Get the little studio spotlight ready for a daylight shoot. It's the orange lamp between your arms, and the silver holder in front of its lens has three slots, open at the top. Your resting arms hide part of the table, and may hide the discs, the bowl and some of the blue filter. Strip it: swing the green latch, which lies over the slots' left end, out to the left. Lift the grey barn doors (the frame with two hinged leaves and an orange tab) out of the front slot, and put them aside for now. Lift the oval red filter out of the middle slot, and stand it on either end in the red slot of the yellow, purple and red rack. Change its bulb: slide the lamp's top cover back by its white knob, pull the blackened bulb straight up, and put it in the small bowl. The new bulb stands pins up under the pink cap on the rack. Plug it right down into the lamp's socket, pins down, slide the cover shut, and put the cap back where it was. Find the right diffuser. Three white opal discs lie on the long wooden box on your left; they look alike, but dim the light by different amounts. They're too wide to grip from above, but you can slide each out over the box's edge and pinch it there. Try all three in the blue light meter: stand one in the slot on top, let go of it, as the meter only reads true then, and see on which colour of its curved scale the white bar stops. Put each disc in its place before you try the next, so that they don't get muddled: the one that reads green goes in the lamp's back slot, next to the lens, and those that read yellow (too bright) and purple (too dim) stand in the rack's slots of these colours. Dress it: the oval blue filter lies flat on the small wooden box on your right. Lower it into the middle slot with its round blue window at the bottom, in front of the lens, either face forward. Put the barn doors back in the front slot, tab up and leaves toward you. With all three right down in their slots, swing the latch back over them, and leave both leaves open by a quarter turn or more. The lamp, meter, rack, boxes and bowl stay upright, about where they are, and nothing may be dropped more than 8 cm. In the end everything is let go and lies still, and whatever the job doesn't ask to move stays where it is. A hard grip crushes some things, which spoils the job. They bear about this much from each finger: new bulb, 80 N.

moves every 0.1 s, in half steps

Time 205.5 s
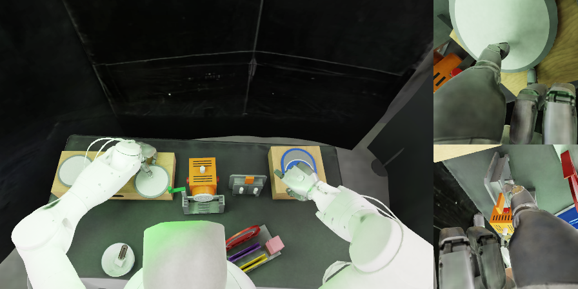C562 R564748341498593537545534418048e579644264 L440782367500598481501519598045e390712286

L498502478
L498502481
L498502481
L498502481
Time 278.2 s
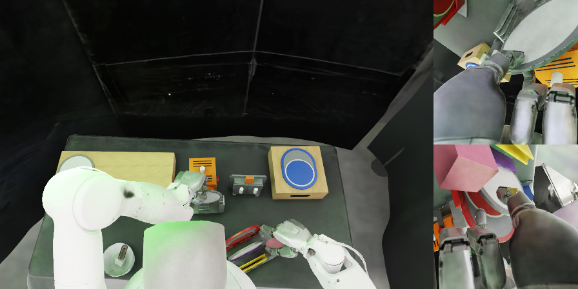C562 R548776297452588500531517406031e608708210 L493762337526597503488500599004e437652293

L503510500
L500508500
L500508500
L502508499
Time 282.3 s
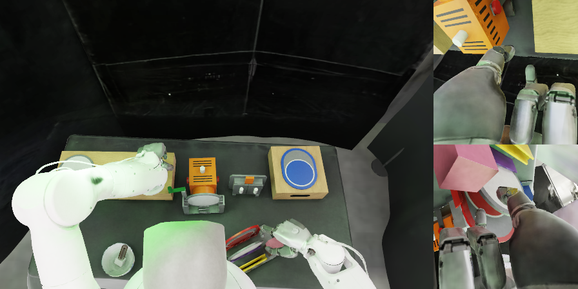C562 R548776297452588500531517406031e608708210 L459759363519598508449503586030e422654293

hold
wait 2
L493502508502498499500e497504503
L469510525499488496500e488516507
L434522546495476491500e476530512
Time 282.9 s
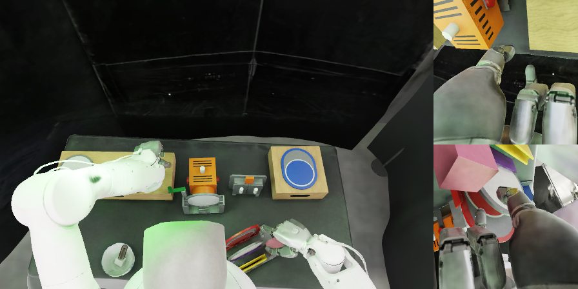C562 R548776297452588500531517406031e608708210 L456759365520598509446504584030e421655293

L400532561493466488500e469542515
L371540566494458487500e461552516
L344548562496452485500e456560512
L324550553496452485500e452566508
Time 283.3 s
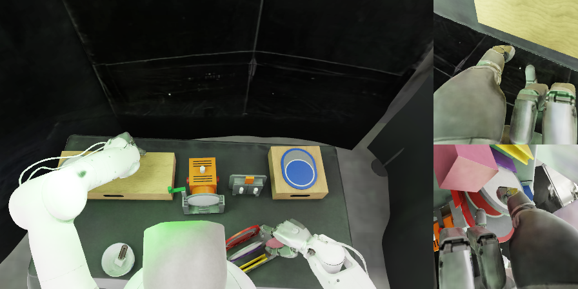C562 R548776297452588500531517406031e608708210 L425768381527595513421514560030e412668296

L313546539500454487500e451566503
L311542524502456490500e455562498
L325534510504460492500e461558496
L351522500505468496500e465546492
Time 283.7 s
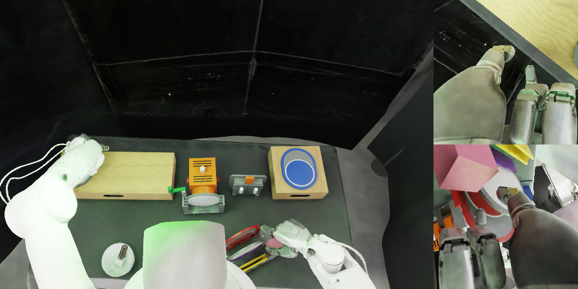C562 R548776297452588500531517406031e608708210 L387775385528593524408519534030e403680296

L385514495503478497500e474536493
L432508496503488497500e486522496
L475504497e496508498
hold
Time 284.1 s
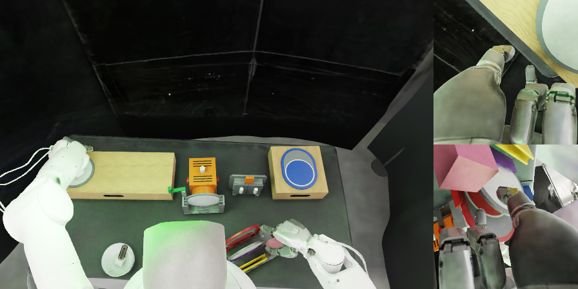C562 R548776297452588500531517406031e608708210 L375777385527592528406520527030e400684295

hold
hold
hold
L499512498500500500516
L495524497500500500516
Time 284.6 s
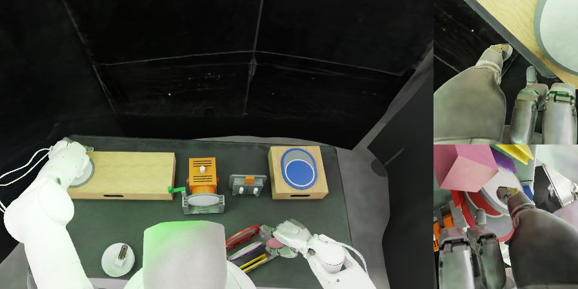C562 R548776297452588500531517406031e608708210 L375778385527592528406520527041e400685296

L493528495500500500508
L497516497
L499512498
L500514500
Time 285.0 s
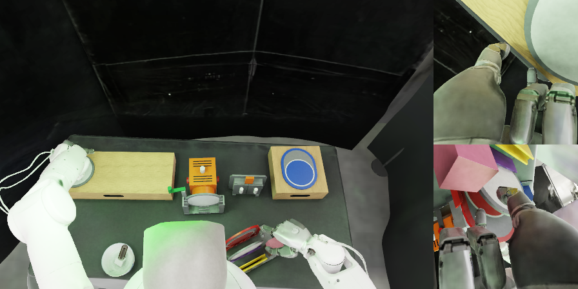C562 R548776297452588500531517406031e608708210 L374782384527592528406520527045e400688296

L501510494
L501502489
L499500480
L499500473
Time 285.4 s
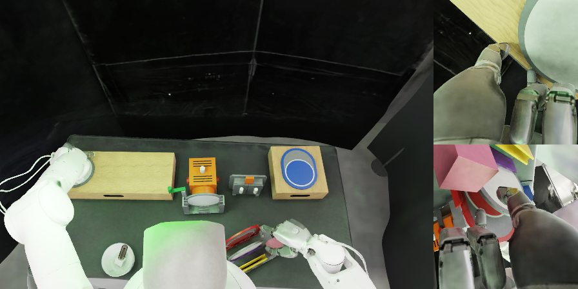C562 R548776297452588500531517406031e608708210 L374783382527592528406520527045e399687295

L498500481
L498500481
L500500474
L499500480
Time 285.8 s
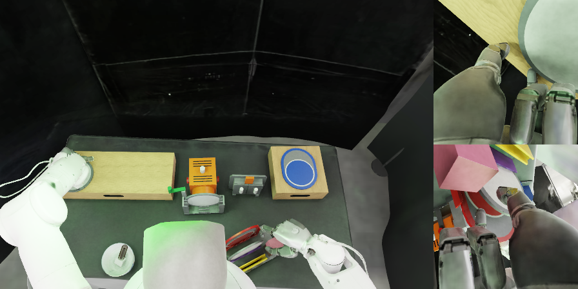C562 R548776297452588500531517406031e608708210 L374783377527592528406520527045e397683294

L498500481
L498500476
L499500480
L500498482
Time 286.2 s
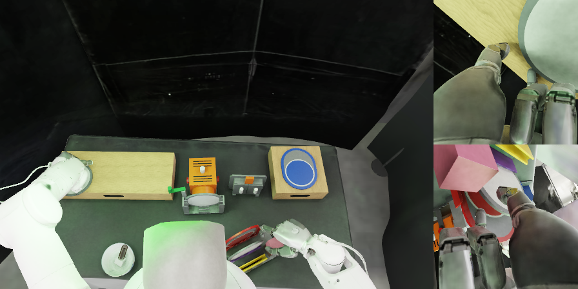C562 R548776297452588500531517406031e608708210 L374783372527592528406520527045e395680292

L500498477
L498500481
L499500486
L499500483
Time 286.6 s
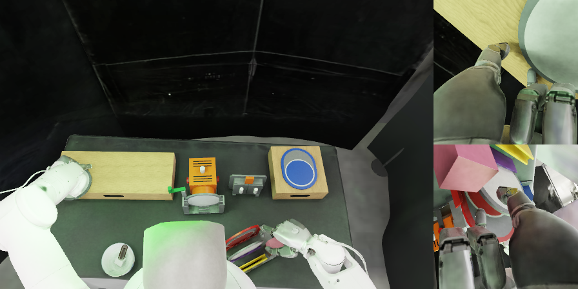C562 R548776297452588500531517406031e608708210 L374783368527592528406520527045e393678290

L499498483
L500498487
L501488494500500500488
L499476498500500500488
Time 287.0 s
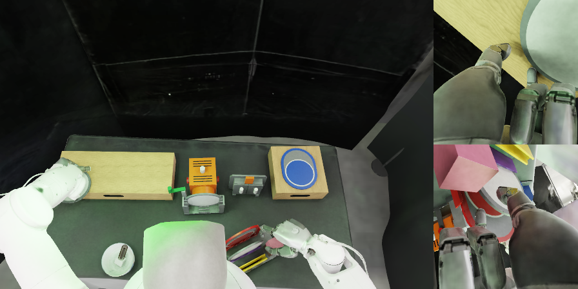C562 R548776297452588500531517406031e608708210 L374781366527592528406520527038e392675289

L498470501500500500495
L500470500
L500474500
L500486500
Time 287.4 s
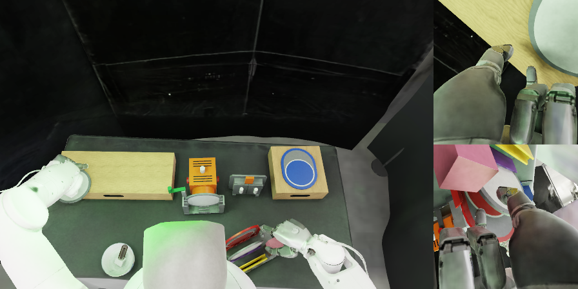C562 R548776297452588500531517406031e608708210 L374776366527592528406520527035e392671287

hold
hold
hold
L477500485501494494500e490498490
L430500449503480475500e458494462
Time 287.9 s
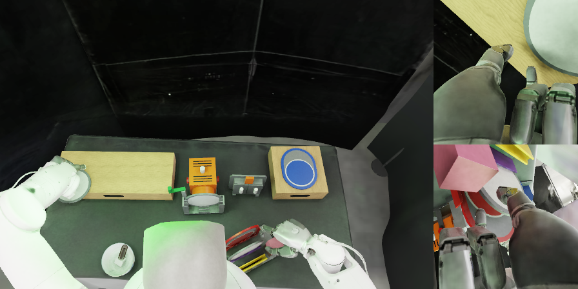C562 R548776297452588500531517406031e608708210 L370776363531591529406525523035e389671284

L389500405511464453500e427496426
L380502378521454437500e412504401
L399506376530450432500e420518395
L428508396533452442500e437526407
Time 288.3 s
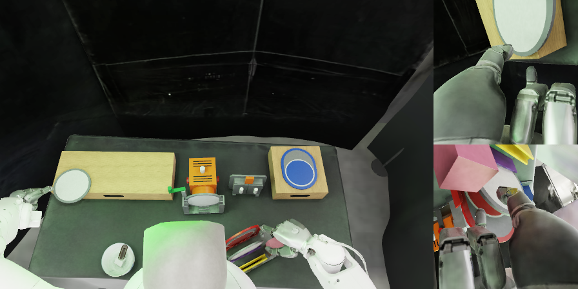C562 R548776297452588500531517406031e608708210 L348777339552564556422562501035e374672267

L461506433525468464500e464522439
L488502476511488486500e485510476
hold
hold
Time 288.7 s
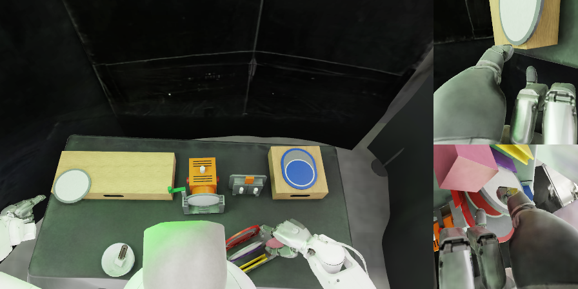C562 R548776297452588500531517406031e608708210 L345778333553553566429570500035e370675260

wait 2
L509506498499498493500e498504501
L533522496500492474500e497516503
L558538492502486455500e494532502
L571544486503480441500e493542501
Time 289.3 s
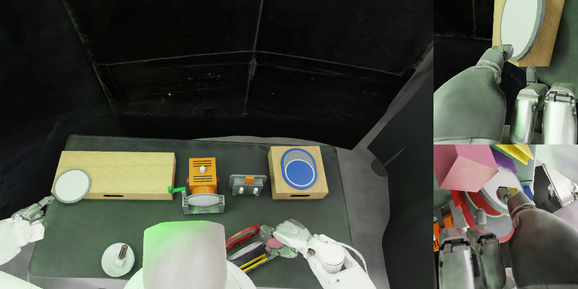C562 R548776297452588500531517406031e608708210 L354783333559538571449586496035e369679261

L571538483505476434500e492546496
L560526485510474433500e491546492
L540514486512474442500e492540491
L523506487510478456500e494530489
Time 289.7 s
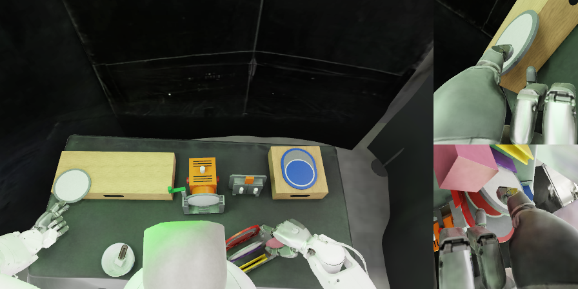C562 R548776297452588500531517406031e608708210 L365787330555505584493600499035e368687259

L511502491507486474500e497518493
L502502496502494490500e499506496
hold
hold
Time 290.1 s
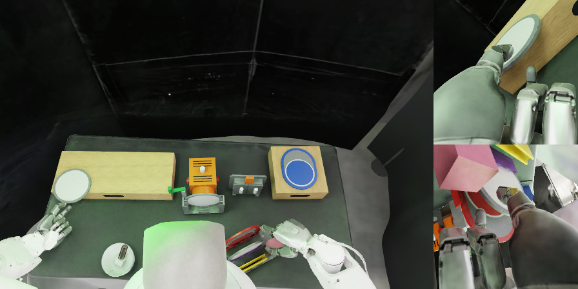C562 R548776297452588500531517406031e608708210 L366787330551499586501600501035e367689258

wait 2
L499500508
L498500520
L499500521
L501500520
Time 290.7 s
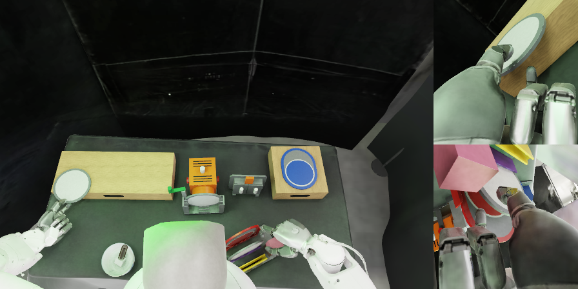C562 R548776297452588500531517406031e608708210 L366787333551499586501600501035e368690261

L501500517
L500500516
L501500514
L502500509
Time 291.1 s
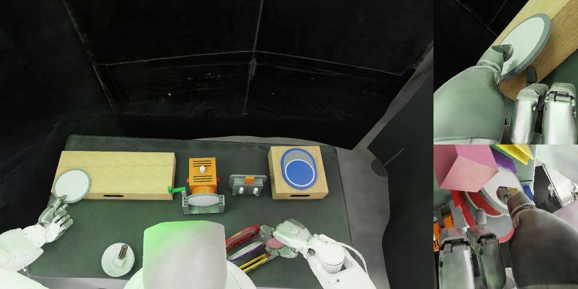C562 R548776297452588500531517406031e608708210 L366787336551499586501600501035e369690263

L501502504500502500465
L501500502500500500465
L500500500500500500493
hold
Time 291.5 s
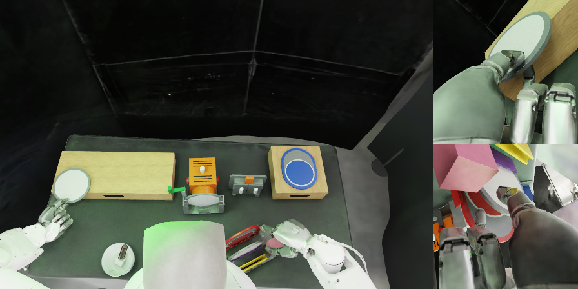C562 R548776297452588500531517406031e608708210 L365787337551499586501600500004e369690263

hold
hold
L500488500
L500476500
L498470501
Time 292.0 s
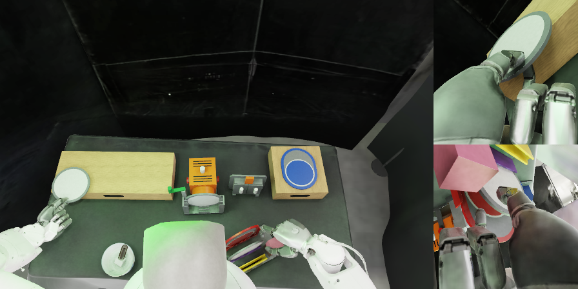C562 R548776297452588500531517406031e608708210 L366784336551499586501600500004e368689261

L500470503
L500480503
L498492501
hold
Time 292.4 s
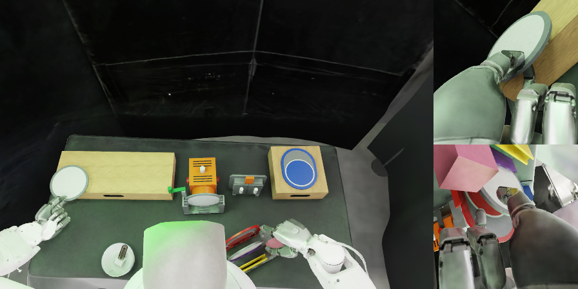C562 R548776297452588500531517406031e608709209 L366781337551499586501600501004e367686258

hold
hold
R494486499499500506500e494512489
R484456500494500518500e483534475
R480448498494498521500e480538475
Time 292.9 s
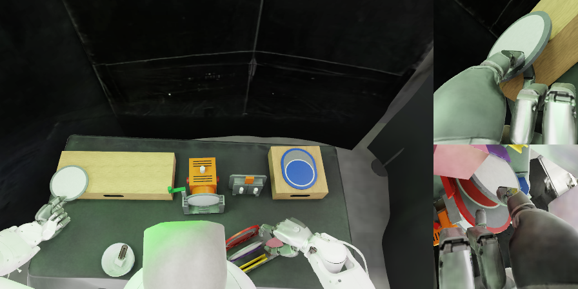C562 R546770297446584498530517406031e606712207 L366781337551499586501600501004e367686258

R490472500499498511500e490520488
R498494501
hold
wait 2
R494492502500498500500e501502504
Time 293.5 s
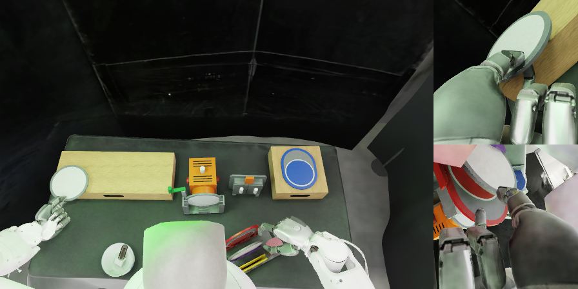C562 R545768297443582497530518406031e606714207 L366781337551499586501600501004e367686258

R482476507497492497500e504506517
R469456510495482494500e508510535
R464440509494476489500e512510550
R465432505493474485500e514504555
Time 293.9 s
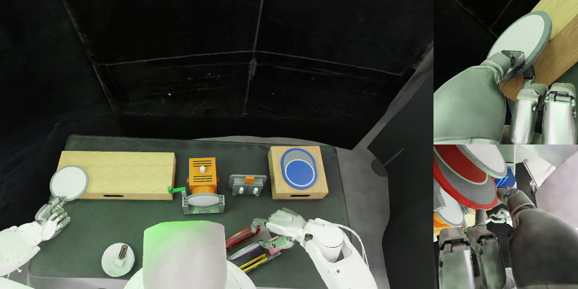C562 R539758298449585486544511411031e607716213 L366781337551499586501600501004e367686258

R475432497492474481500e514498555
R484440490495478478500e511492548
R491454489496484480500e508490535
R497472493497492487500e506492523
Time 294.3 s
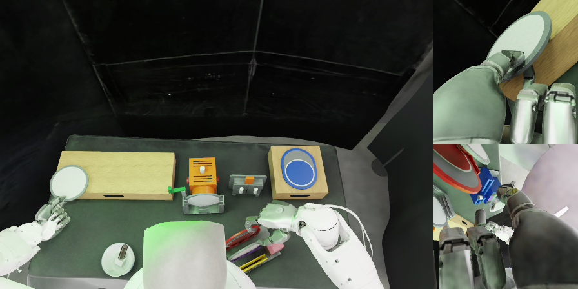C562 R535747296464590476556501417031e609715222 L366781337551499586501600501004e367686258

R500488497e502496509
hold
hold
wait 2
L504500499e499498498
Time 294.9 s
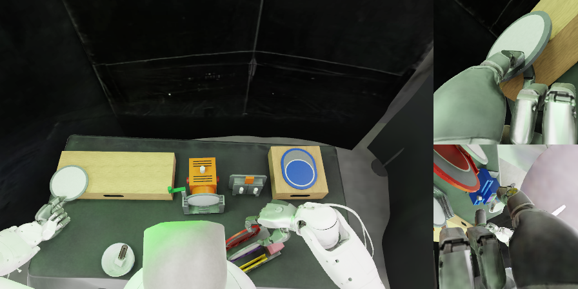C562 R535746296466591476557499418031e609714223 L366781337551499586501600500004e367686257

L516500497500506503499e499500496
L530500496502514506499e498502494
L542498494505520506499e497504493
L552498488506524508499e497504490
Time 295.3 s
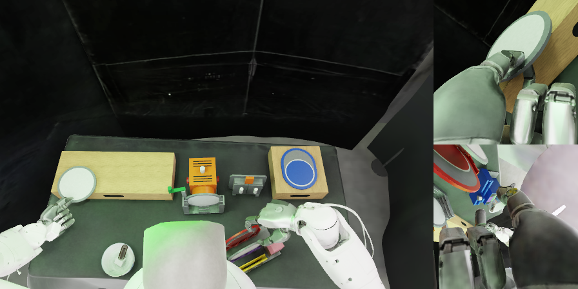C562 R535746296466591476557499418031e609714223 L373781335561500579497600503004e367687256

L561496486509528511499e496504488
L570492487512532511499e496504488
L573490485514536511499e496506488
L575488481516538513499e496506485
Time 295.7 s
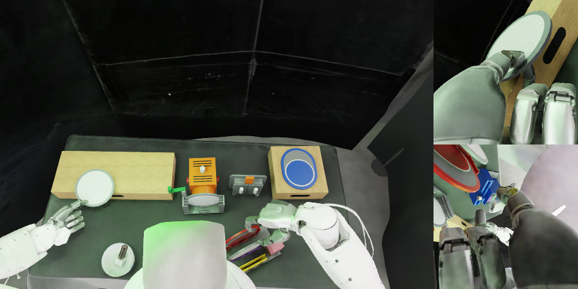C562 R535746296466591476557499418031e609714223 L388779332580500560489599513004e366688253

L575484478519536513499e495504484
L572480478520536512499e495504484
L568478479522536511499e496506485
L562480478522534511499e496506485
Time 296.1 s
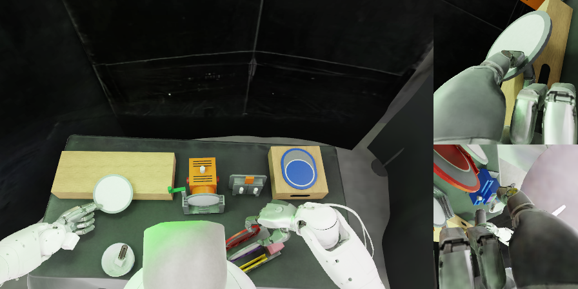C562 R535746296466591476557499418031e609714223 L403775327593501536487594532004e365689250

L555482476520530509499e497504487
L546482478519526508499e498502488
L537484483516522507499e498502491
L527488489512516506499e499502493
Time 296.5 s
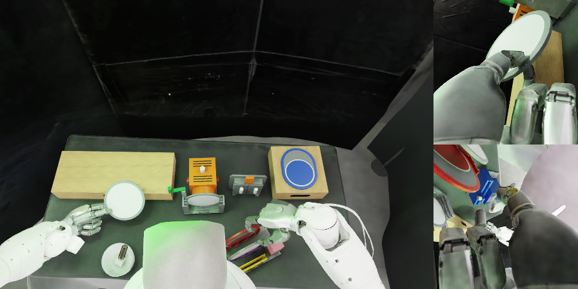C562 R535746296466591476557499418031e609714223 L412772323598504518488588546004e364689248

L515492493507508502499e499502496
L505498496e499500498
hold
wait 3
L504498499501502502499e501500502
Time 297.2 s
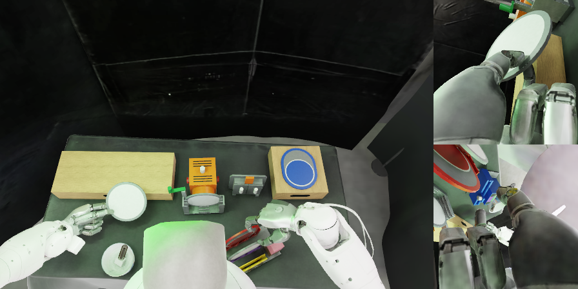C562 R535746296466591476557499418031e609714223 L413772322599504516488587548004e364689248

L514498499505508503499e500500503
L527494496509514508499e502500506
L540494488512520511499e502498506
L548488489519528513499e502498509
